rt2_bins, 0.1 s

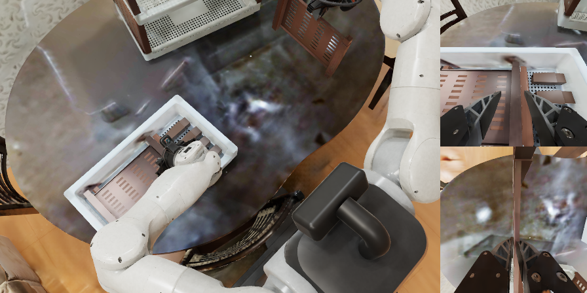R 450 -548 253, 7 4 -100, 5 100 4, 3. L 486 42 86, 61 3 -79, 4 -100 -1, 43. Camera 72 218 1209, 27 -26 -93, -70 -72 0

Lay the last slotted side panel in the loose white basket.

0 128 128 128 128 128 128 255 132 158 134 131 128 144 116
